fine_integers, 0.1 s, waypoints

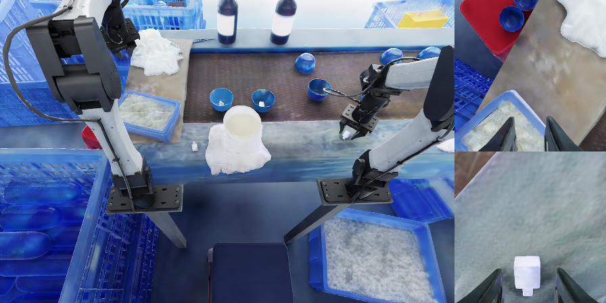R 209 -353 16, -2 1 -100, -65 -76 0, 40. L 393 374 202, 28 17 -94, 52 -85 0, 23. Camera -239 105 688, 50 -5 -87, -5 -100 3
20889,-35338,1605,-29403,10935,287,3968,39272,37428,20246,-28975,-8159,-4920,2317

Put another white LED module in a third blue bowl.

20964,-35263,1520,-29291,11135,333,2167,39276,37428,20331,-28879,-8203,-4841,2278
